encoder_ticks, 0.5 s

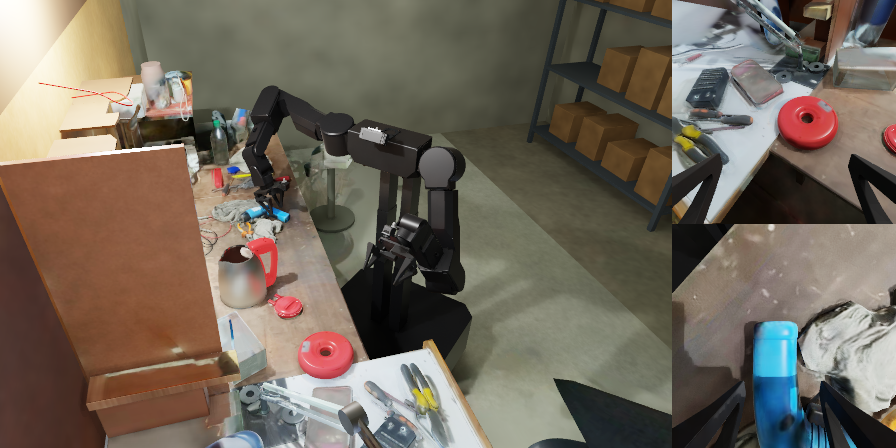R joints -73 101 98 -118 -25 61 10, 269 -389 46, 0 36 -93, 100 5 2, 58. L joints 23 -17 0 129 17 4 -87, 551 238 210, 88 -7 -46, -12 -99 -7, 99. Torso joints 100. Base. Camera 1464 723 1077, -68 -47 -56, -57 82 0
1219,3202,3164,700,1769,2742,2162,58,2308,1856,2046,3515,2242,2090,1055,99,100,0,0,2048

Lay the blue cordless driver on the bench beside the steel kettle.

1240,3174,3222,707,1822,2676,2125,18,2308,1856,2046,3515,2242,2090,1055,99,100,0,0,2048
